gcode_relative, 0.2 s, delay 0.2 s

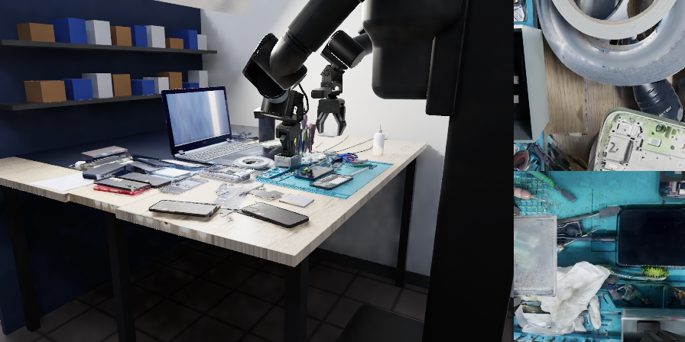R 269 -247 121, -1 0 -100, 100 -1 -1, 63. L 368 -115 47, 9 -23 -97, -3 -97 22, 10. Camera -266 1089 352, 52 -82 -26, -84 -54 0

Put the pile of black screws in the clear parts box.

T1 G91 G1 X0.0 Y0.0 Z0.0 A0.0 B0.0 C0.0 S59.3
T2 G91 G1 X-0.2 Y0.2 Z0.3 A-0.2 B0.1 C0.1 S24.5
